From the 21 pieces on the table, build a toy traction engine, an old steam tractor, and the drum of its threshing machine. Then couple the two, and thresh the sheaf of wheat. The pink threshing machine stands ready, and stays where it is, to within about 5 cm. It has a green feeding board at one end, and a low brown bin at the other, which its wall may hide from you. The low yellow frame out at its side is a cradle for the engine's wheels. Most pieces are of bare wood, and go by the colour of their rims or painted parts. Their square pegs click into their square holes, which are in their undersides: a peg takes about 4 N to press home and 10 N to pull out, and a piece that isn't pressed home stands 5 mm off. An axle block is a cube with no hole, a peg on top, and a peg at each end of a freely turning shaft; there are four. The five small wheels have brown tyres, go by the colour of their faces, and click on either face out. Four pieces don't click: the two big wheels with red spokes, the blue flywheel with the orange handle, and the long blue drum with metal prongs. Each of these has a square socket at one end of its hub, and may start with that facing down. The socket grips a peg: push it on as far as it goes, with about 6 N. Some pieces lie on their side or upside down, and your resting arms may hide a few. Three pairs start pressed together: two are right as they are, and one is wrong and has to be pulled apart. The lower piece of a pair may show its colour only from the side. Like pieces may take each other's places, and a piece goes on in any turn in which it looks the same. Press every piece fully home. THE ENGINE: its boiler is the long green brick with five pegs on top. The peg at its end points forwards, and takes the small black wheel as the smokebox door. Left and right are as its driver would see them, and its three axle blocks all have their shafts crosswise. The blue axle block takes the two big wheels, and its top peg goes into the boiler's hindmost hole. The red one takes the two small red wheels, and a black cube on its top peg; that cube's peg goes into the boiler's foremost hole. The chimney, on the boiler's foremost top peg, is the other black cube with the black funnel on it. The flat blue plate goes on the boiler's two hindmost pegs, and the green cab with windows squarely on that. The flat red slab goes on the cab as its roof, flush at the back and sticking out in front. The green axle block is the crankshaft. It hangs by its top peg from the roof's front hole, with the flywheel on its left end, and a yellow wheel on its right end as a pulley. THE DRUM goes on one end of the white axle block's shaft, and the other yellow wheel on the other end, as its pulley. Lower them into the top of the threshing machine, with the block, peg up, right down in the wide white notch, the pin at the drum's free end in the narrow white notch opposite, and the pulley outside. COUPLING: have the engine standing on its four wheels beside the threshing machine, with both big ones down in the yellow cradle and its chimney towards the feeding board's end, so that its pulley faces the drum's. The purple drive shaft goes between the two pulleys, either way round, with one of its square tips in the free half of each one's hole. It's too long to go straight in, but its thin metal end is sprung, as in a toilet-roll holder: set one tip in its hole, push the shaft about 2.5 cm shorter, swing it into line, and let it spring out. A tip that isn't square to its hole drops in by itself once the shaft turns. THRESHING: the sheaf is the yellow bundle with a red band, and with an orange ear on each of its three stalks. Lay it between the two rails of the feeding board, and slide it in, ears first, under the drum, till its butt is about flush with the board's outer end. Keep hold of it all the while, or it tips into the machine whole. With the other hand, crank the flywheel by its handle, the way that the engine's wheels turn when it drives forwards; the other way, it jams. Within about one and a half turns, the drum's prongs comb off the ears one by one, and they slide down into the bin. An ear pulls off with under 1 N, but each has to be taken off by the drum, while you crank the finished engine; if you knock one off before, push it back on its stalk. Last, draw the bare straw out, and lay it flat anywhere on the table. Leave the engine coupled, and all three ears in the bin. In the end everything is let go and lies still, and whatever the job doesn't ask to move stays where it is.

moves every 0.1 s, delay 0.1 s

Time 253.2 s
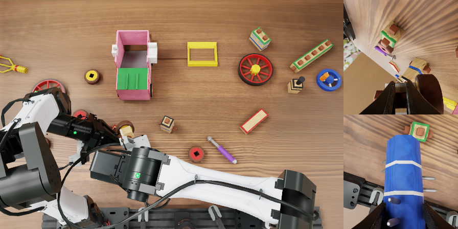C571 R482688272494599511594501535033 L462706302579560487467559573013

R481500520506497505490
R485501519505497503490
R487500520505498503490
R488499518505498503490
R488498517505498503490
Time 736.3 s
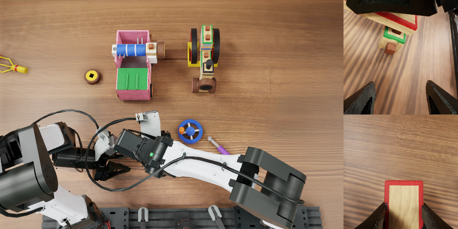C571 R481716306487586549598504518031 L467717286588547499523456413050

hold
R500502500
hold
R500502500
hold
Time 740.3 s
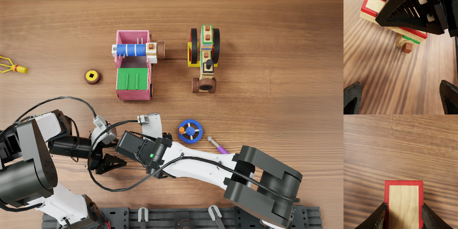C571 R483719305490587548598502518031 L463715293585552496525452416075

R485476509495504519490 L479492538491499515500
R483476509494505522490 L478491538491498516500
R485478507493504522490 L478489538491497517500
R489483505492504519490 L480490534492497516500
R489485505492503520490 L480490535492496517500
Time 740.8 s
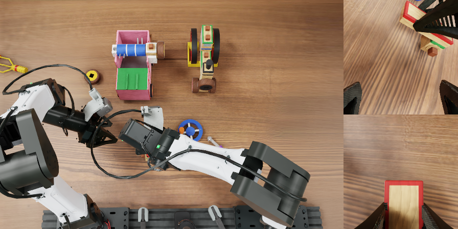C571 R479717308475587543597522512031 L455711309575566490535448422075

R487484505492503522490 L480489536492495518500
R489483503493502519490 L482491532494496516500
R490481504492502520490 L482490532494494517500
R488479506492501523490 L480489534494493518500
R490479504493501520490 L484491529496494515500
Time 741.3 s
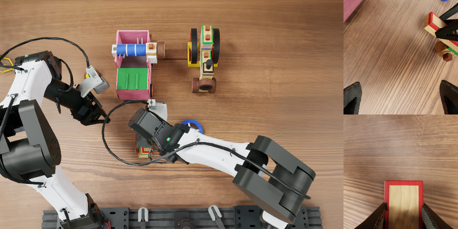C571 R475717311458583536590543505031 L448707321561578487549449429075

R491479503493500521490 L483491530497492517500
R489476503492499524490 L482491532496491519500
R491474506492498527490 L480489538497489522500
R493472505491497527490 L479490539497487523500
R496472501491495527490 L479493538498485523500
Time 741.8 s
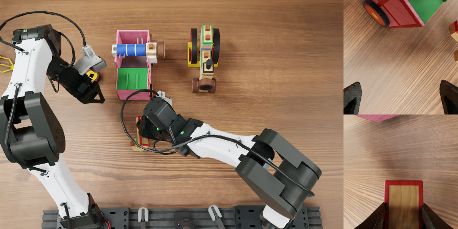C571 R472715316438572532575566498031 L441703335544589489566459437075

R497470499492494528490 L479495537499484523500
R502470496493492528490 L479498537501483522500
R505470493493490527490 L479499538503482522500
R510471488493488526490 L480504538504482521500
R513471485494486525490 L481508538505481521500
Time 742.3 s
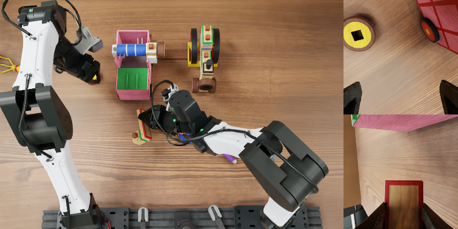C571 R474707319415546526547588497031 L435703349521598495585479451075

R517476480495485522490 L485520532505484518500
R518480478496485518490 L487527524504487514500
R516486477496485514490 L490528515502490511500
R511491481496488510490 L492523504499493508500
R511493482497489508490 L495515500498496506500
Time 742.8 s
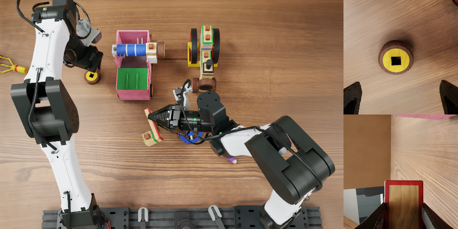C571 R481699315404522515522598501031 L431711360505600504594496465075

R512493483498490507490 L497507499499498504500
R512493484499491506490 L498504501500499503500
R510494486499492506490 L498504500
R509495488499492505490 L498502501
R509496489498493504490 L498502501
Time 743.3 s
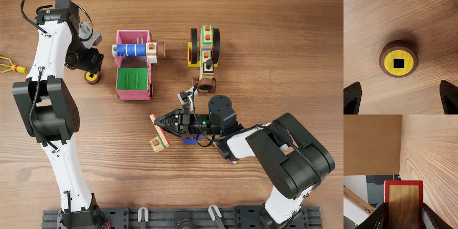C571 R485696310401513507513599503031 L430713360503600503595498468075

R508496490499494504490 L499502501
R508495490500494504490 L499502500
R508496491499495503490
R506497493499496502490
R503497495499496501490
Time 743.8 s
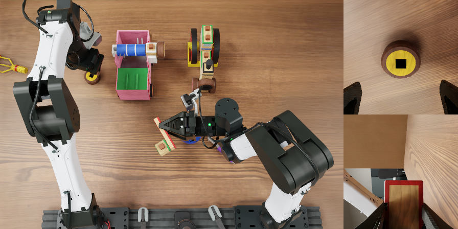C571 R488696308400509502509600503031 L430714360501600503595500468075

R502497497499497501490
R501497498
R501497499
R501497499
R501497500
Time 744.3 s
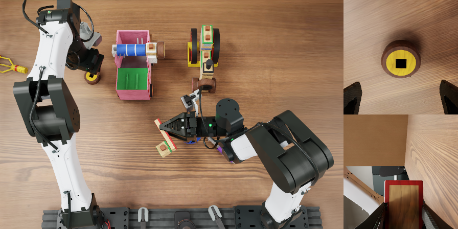C571 R488696307400508500508600502031 L430714360501600503595500468075

R501497500
R500497500
R499498501
R499498501
R499498501
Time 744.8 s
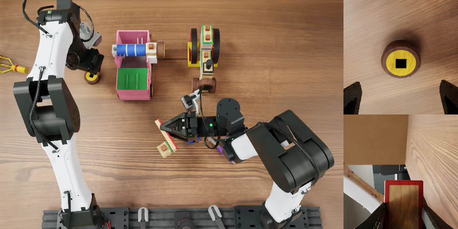C571 R488695306400508499508600502031 L430714360501600503595500468075

R499498501
R499498501
R499498501 L500509501
R499498501 L500519502500502499500
R499498501 L500517499
R500498501 L501518498
R500498501 L501515500499503500500
R499498501 L501513500
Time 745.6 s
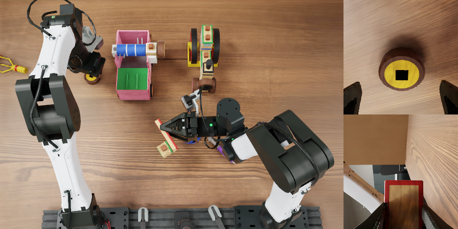C571 R488695306400508499508600502031 L430720361501600503595500468075

R500498501 L501513499
R500498501 L501511499
R500498501 L500510499
L501508499
L501508499
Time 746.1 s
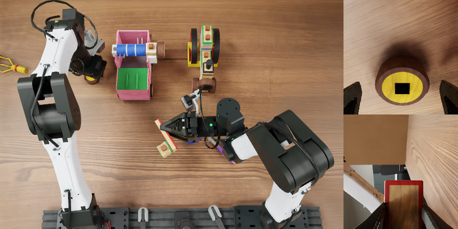C571 R488695306400508499508600502031 L430725361501600503595500467075

L501509500
L501509500
L501507499
L501504499
hold
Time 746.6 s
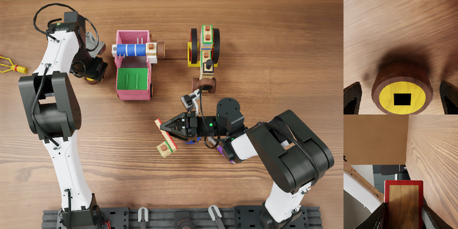C571 R488695306400508499508600502031 L430727361501600503594500467075

hold
hold
L501501500500502500460
L500501500500502500460
L500501499500502500460
L500501500500501500460
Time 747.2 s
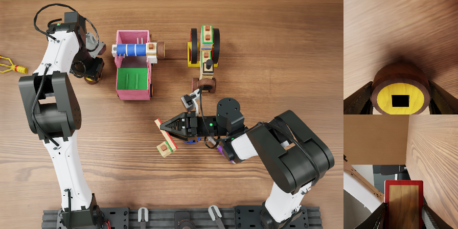C571 R488695306400507499507600502031 L430728361501600503594500466051

L500500500500500500460
L500500500500500500460
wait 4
L500490499
L499480498
L502463488499497499490
L504447481499495499490
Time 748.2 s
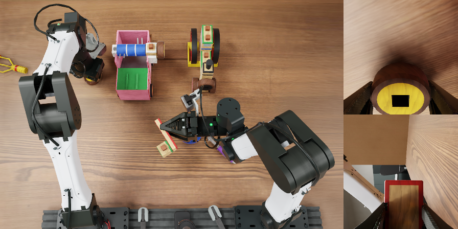C571 R488695307400507499507600502031 L430727359501600499594499465051

L508432475502491500490
L511425469504488500490
L515429459503485500490
L517439452501483500490
L517452455500483500490
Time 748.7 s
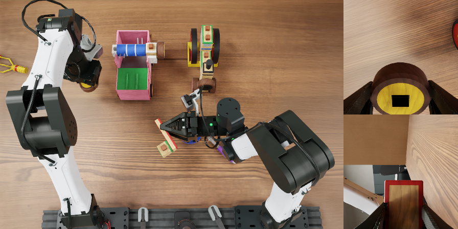C571 R488695307400507499507600502031 L434707343501600493596497474051

L517461461501484500490
L516466465501485500490
L512473473501487499490
L513474473502487499490
L515475469502487500490
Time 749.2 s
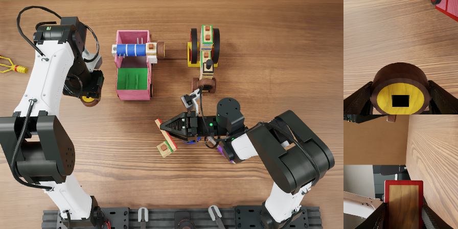C571 R488695307400507499507600502031 L439697328501599489599498488051

L519473462501486500490
L515475473502488499490
L514478472503486500490
L516481468502485500490
L520479461501484500490
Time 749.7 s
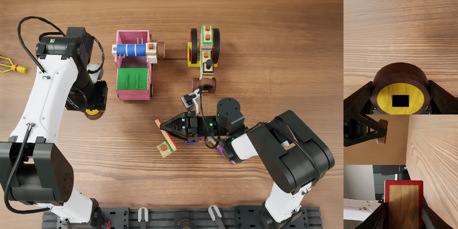C571 R488695307400507499507600502031 L445691316500599488600500499051

L515480471503486500490
L517483472503485500490
L519485468503483501490
L523484461502482501490
L517485471503483500490
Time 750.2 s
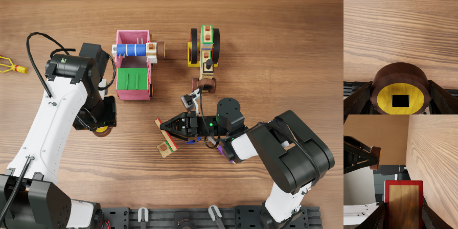C571 R488695307400507499507600502031 L453687303498599488599503511051

L520486474504481499490
L525488474505480500490
L532487469506479499490
L522488477505481499490
L524488484505480497490
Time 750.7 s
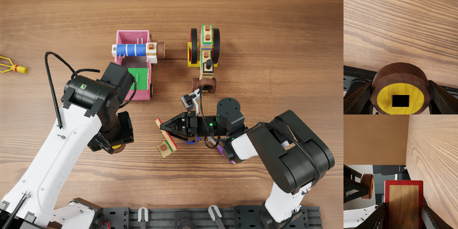C571 R488695307400507499507600502031 L463684292498600493597504525051

L531488488505481496490
L539487487507481495490
L530486492507483494490
L531485495506484493490
L536484497507485492490
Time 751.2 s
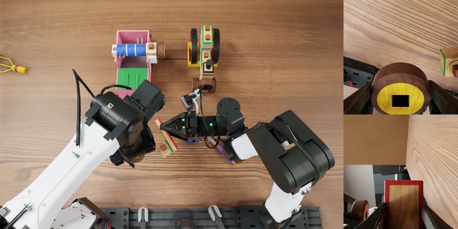C571 R488695307400507499507600502031 L476683287499600497592502539051

L541483498507487491490
L534484500505488492490
L526492501504489493490
L521497502503491493490
L517500500502493495490
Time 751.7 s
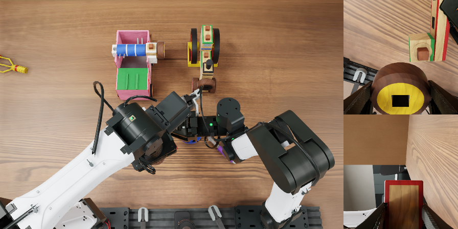C571 R488695307400507499507600503031 L489682286506600504588492546051

L512503498500494497490
L508505497500495498490
L506504497500496498490
L506503497500496498490
L506502498500496498490
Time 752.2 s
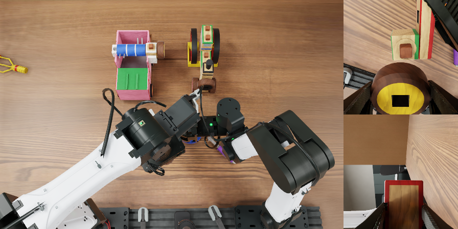C571 R488695307400507499507600503031 L494684286509599506587489549051

L506503498500496498490
L504502498500497498490
L502500498500497499490
L501498498499497499490
L500497499
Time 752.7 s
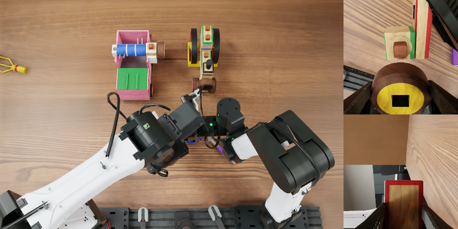C571 R488695307400507499507600503031 L496686286510599507586488549051

L500496499
L500496499
L500496499
L500496499
L500496500
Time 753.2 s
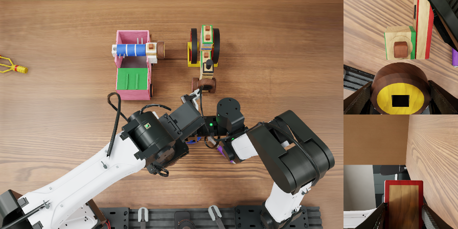C571 R488695307400507499507600503031 L496687286510599506585488551051

L500496500
L500496500
L501496500
L501496501
L501496501
L497498507
L495500511
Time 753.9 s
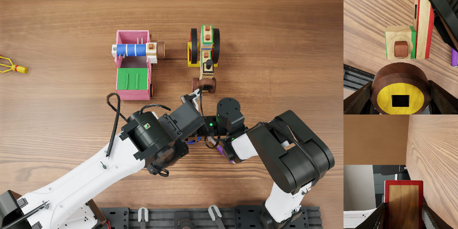C571 R488695307400507499507600503031 L496686286510599507585488552051

L493501513500500500490
L493501512
L494502511
L495502511
L496502511
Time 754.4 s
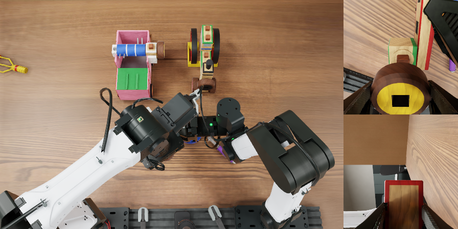C571 R488695307400507499507600503031 L493686289511599507584487553051

L497502510
L499503507
L501504506
L501504505
L501505505
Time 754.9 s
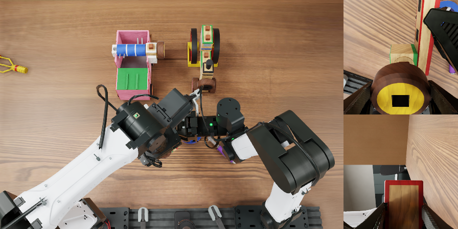C571 R488695307400507499507600503031 L492686291511599507584487553051

L501505505
L501505505
L501506505
L501506505
L500505503
L500504502
L500502501
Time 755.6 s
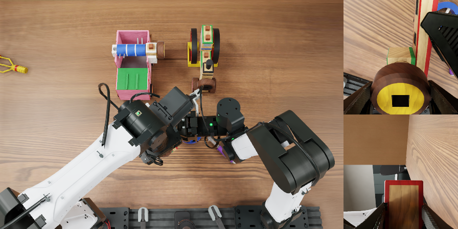C571 R488695307400507499507600503031 L492687292511599506585488552051

L500502500
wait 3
L500502499
L500503499
L500504499
L499505498
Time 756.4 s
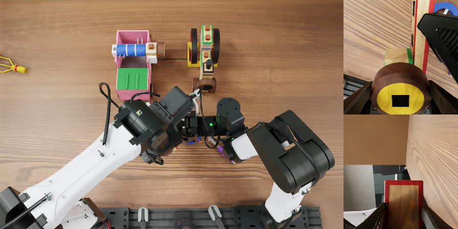C571 R488695307400507499507600503031 L493688292511599507585487552051

L498505497
L498506497
L498505497
L498505497
L498505497
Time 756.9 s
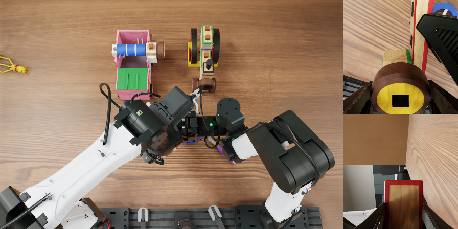C571 R488695307400507499507600503031 L493688293511599507585487552051

L499505497
L499505497
L499505497
L498505497
L498505497
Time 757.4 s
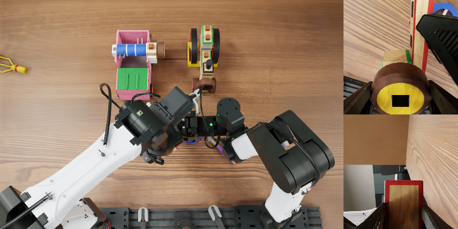C571 R488695307400507499507600503031 L493689293511599507585487552051

L499504498
L500503498
L500503499
L500503499
L500502499
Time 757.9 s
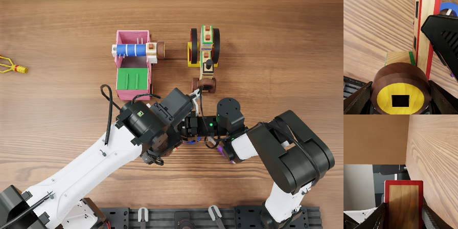C571 R488695306400507499507600503031 L493690292510599506585488552051

L500502499
L500502500
hold
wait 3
R499495500500500501490 L499507499499500501490
R498490500501499502490 L498513498498500503490
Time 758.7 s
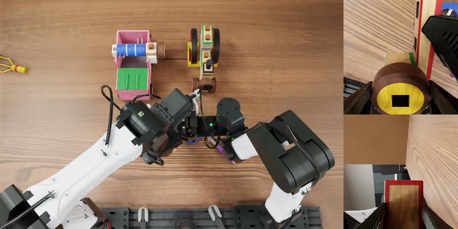C571 R488695306400507499507600503031 L493691292511599506585488552051

R497485500501498503490 L496516496498498505490
R496480500501497504490 L494517495498497506490
R496480500501497504490 L494514495496500504490
R496480500501497504490 L493514494493505503490
R496480500501497504490 L493514494494505505490
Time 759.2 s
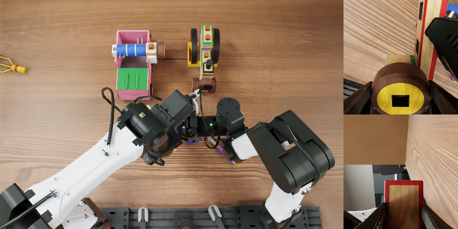C571 R488695307400508499508600503031 L493692292510599507584488553051

R496480500501497504490 L495514493495505507490
R496479500502497504490 L496513495497500504490
R496479500502497505490 L495512497498496501490
R496479500502497504490 L493513495496498503490
R496481500501497504490 L494514494495501506490
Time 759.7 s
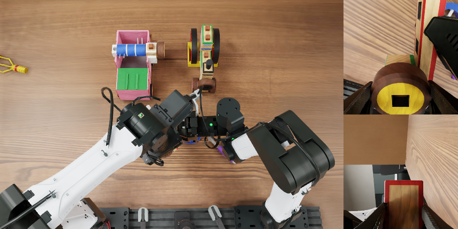C571 R488695306400508499507600502031 L493692292511599507584487552051

R497487501501498503490 L495513495495502506490
R498492501501499502490 L496509497497501504490
R499496501 L497508497497501503490
R500499501501500500490 L498509498497501503490
R501503500 L499507499498501503490
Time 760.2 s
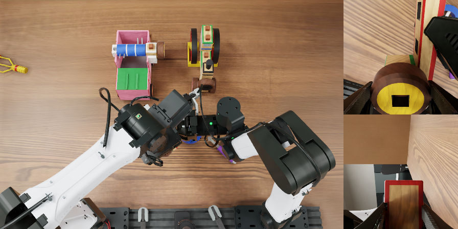C571 R488694307400507498507600502031 L493691293512599508584486552051

R501506500500501499490 L499505499498501502490
R501507500 L499504500
R501507500 L499504500
R501507500 L500504500
R501507500 L500505499
R501507500 L500505499
R501507500 L500505499
R501507500 L500505500
R501507500 L500505500
R501507500 L500505500
R501507500 L500505500
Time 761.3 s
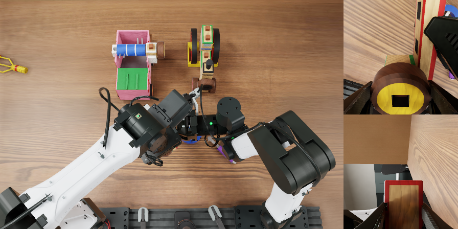C571 R488693307400506498506600503031 L493691293512599508584486552051

R501507500 L500505500
R501507500 L500505499
R501507499 L500505499
R501507499 L500505500
R501506499 L500502500499500501490
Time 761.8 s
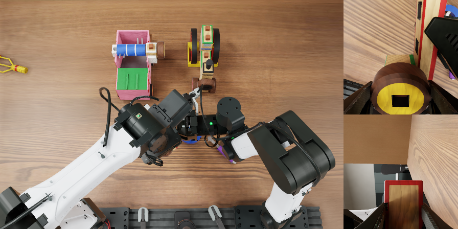C571 R488693307400506498506600504031 L493691293511599508584486553051

R501506499 L500499500500500500490
R501504499 L500498500501500499523
R501504499 L500498500501500499523
R501505499 L500498499500500499519
R501506499 L500497500
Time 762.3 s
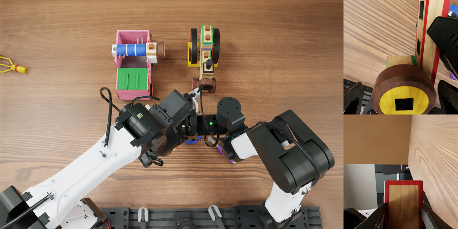C571 R488693307400506498506600503031 L492691292511599507584487553072

R501506499 L500497500
R501505499 L500497500
R504509507499504498490 L500488507504498498500
R507513514498507497490 L500478515508496496500
R507512513498507498490 L501472506506498496500
R505509510499505498490 L502467495503501497500
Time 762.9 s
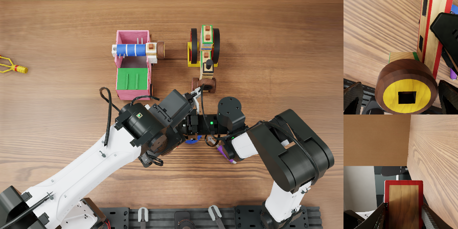C571 R489695308400507501507600502031 L493690293512599508584486553072

R507513498492500497490 L496462500508503497500
R512518489486496495490 L493459511514504496500
R510514491488497496490 L499457521518504493500
R507506493494497499490 L506458527520503492500
R503499497499498500490 L510460531520501491500
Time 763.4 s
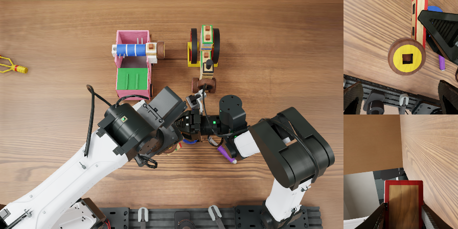C571 R491700309401512501512599491031 L492679293517597515584478549072

R503499499 L512460532521500491500
R502498501500500500490 L511458531521500490500
R501495504 L510457530521499490500
R501493504 L505455511516502491500
R501490504502499500490 L499454493511505493500
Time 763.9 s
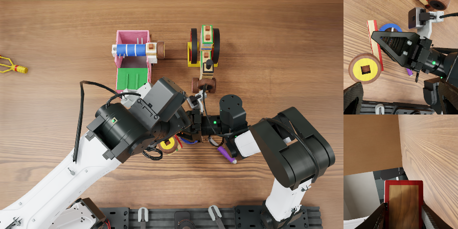C571 R492701309401513501513598488031 L499669303530589534581457541072

R501489504503498501490 L498458487509506494500
R500483505505497502490 L500457481508508493500
R500482504505497502490 L502458475506510493500
R500482503505497502490 L502462478505509493500
R491474503513497504490 L499452488510505488500
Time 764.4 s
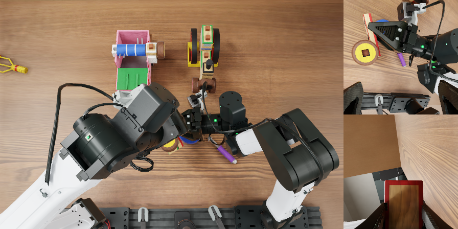C571 R493701310401515501515598485031 L498657296537585537581451533072

R482466504520497506490 L495444496514502484500
R476459505526497507490 L492436498517500482500
R471457504528498507490 L491431500519499480500
R479468504521499505490 L492450501514498486500
R488479504514501504490 L494470501508499492500
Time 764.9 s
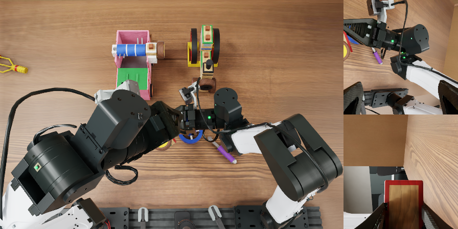C571 R486691310400510499510599507031 L497638294553570548569432522072

R495486504509501502490 L498484502504500497500
R496488502506501502490 L499487503504500497500
R496489501505500502490 L499487503504500497500
R496488501504500502490 L498487502504500498500
R496489501504500502490 L498488501503500498500
